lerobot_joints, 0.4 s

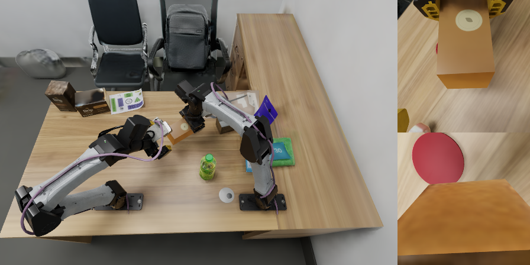R joints 45 118 111 -71 -3 98, 309 9 145, 12 18 -98, -79 -58 -20, 59. L joints -44 53 51 -42 -2 16, 205 121 210, 55 -47 -69, -78 -58 -22, 94. Camera -195 -10 945, 50 -2 -87, 0 -100 2
{"right_j1.pos": 44.6, "right_j2.pos": 117.8, "right_j3.pos": 111.4, "right_j4.pos": -71.4, "right_j5.pos": -2.5, "right_j6.pos": 98.0, "right_grip.pos": 62, "left_j1.pos": -43.9, "left_j2.pos": 52.9, "left_j3.pos": 50.8, "left_j4.pos": -42.0, "left_j5.pos": -2.2, "left_j6.pos": 16.0, "left_grip.pos": 99}

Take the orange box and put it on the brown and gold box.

{"right_j1.pos": 44.4, "right_j2.pos": 117.8, "right_j3.pos": 111.7, "right_j4.pos": -71.8, "right_j5.pos": -2.7, "right_j6.pos": 97.7, "right_grip.pos": 56, "left_j1.pos": -43.9, "left_j2.pos": 53.0, "left_j3.pos": 50.8, "left_j4.pos": -41.4, "left_j5.pos": -2.0, "left_j6.pos": 16.1, "left_grip.pos": 100}
